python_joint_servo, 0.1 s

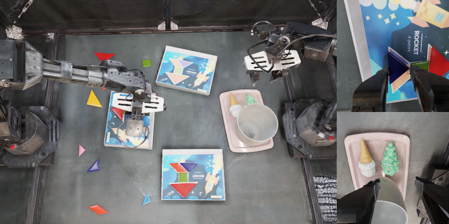R joints -34 -21 40 0 71 50, 127 -281 143, -2 -2 -100, 9 -100 2, 45. L joints 10 16 19 2 61 102, 66 112 47, 1 12 -99, 8 99 12, 28. Camera -279 25 918, 37 -1 -93, -3 -100 0
right.servo_j([-0.600, -0.364, 0.703, 0.007, 1.236, 0.869])
right.gripper.move(0.045)
left.servo_j([0.168, 0.277, 0.334, 0.042, 1.066, 1.773])
left.gripper.move(0.028)

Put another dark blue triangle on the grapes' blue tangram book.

left.servo_j([0.168, 0.296, 0.340, 0.042, 1.058, 1.770])
left.gripper.move(0.017)
